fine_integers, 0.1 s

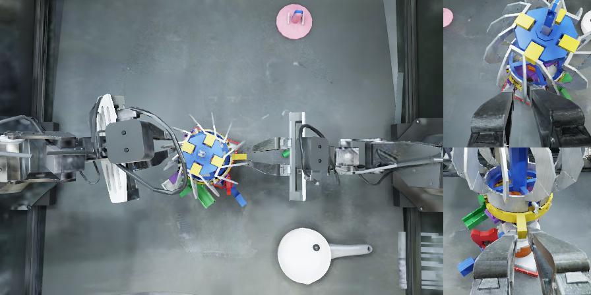R 12 -37 155, 0 96 -27, 100 0 0, 10. L 29 91 215, 12 -72 -69, -99 -17 0, 9. Camera -4 6 721, 6 0 -100, 0 -100 0
1171,-3682,15504,-14080,-14137,-10629,965,2905,9138,21540,19075,-16060,8227,942

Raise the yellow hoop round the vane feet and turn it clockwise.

785,-3753,16185,-14298,-13783,-11020,0,2850,8968,21789,18926,-16085,8308,816
